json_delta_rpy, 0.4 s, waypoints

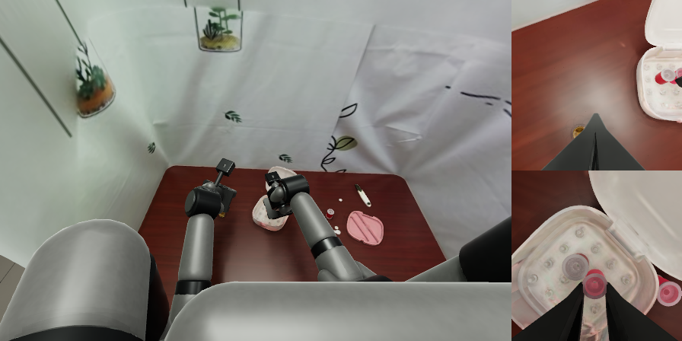R 511 -9 31, 35 11 -93, 31 -95 0, 20. L 518 150 104, 57 -31 -76, -47 -88 1, 0. Base. Camera 64 58 697, 69 0 -72, 0 -100 0

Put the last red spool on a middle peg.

{"right": {"position": {"x": -1.9, "y": 0.0, "z": -1.3}, "rotation": {"roll": 0.0, "pitch": 0.3, "yaw": 0.0}, "grip": 0.39}, "left": {"position": {"x": 0.0, "y": -0.1, "z": 0.0}}}
